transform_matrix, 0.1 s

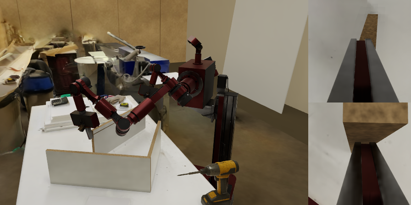R 339 209 177, 12 42 -90, 99 -15 6, 0. L 418 748 178, -15 -12 -98, 98 -14 -14, 0. Base. Head 28 45. Camera -438 1829 865, 38 -86 -34, -92 -40 0
right matrix: 0.108 0.987 0.120 0.339 0.895 -0.149 0.420 0.209 0.432 0.062 -0.900 0.177; gripper: 0.000
left matrix: 0.126 0.980 -0.155 0.418 0.983 -0.145 -0.116 0.748 -0.136 -0.137 -0.981 0.178; gripper: 0.000
base: 0.000 0.000 0.000
head: 0.488 0.785

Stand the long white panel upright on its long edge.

right matrix: 0.107 0.987 0.119 0.339 0.895 -0.147 0.420 0.209 0.433 0.061 -0.900 0.175
left matrix: 0.128 0.980 -0.155 0.418 0.983 -0.146 -0.115 0.748 -0.135 -0.138 -0.981 0.176
head: 0.487 0.784
